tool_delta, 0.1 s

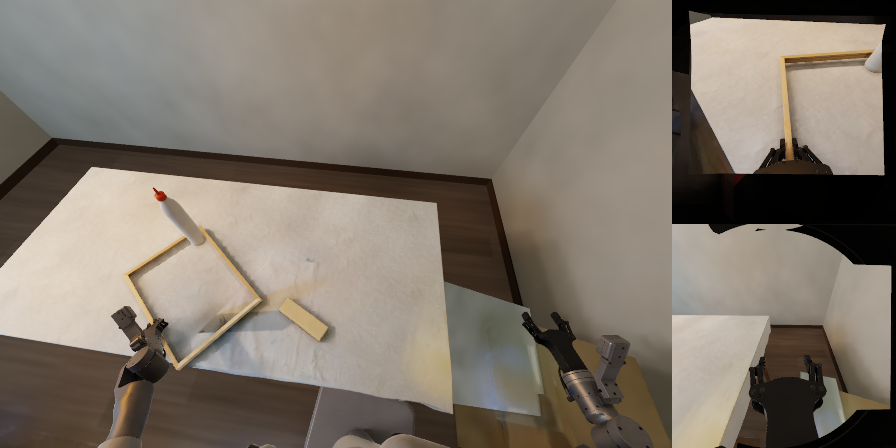R 540 726 180, -1 26 97, 100 4 0, 72. L -619 921 209, -54 63 56, 72 -1 70, 12. Camera 942, -1 84 55, 100 1 0

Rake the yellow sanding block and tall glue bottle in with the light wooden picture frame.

L490468489502499499488
